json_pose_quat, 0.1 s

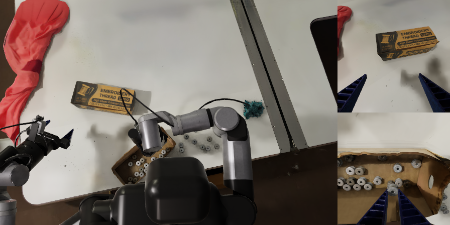R 252 34 81, 0 0 -100, 64 -77 0, 20. L 339 417 222, 74 -31 -60, -39 -92 -1, 103. Camera 71 -1 1221, 29 -2 -96, -5 -100 1
{"right": {"position": [0.252, 0.034, 0.081], "rotation": [0.001, 0.940, 0.342, 0.000], "gripper": 0.020}, "left": {"position": [0.339, 0.417, 0.222], "rotation": [0.087, 0.875, -0.179, 0.440], "gripper": 0.103}}

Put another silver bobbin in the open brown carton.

{"right": {"position": [0.252, 0.033, 0.061], "rotation": [0.002, 0.941, 0.339, -0.002], "gripper": 0.008}}
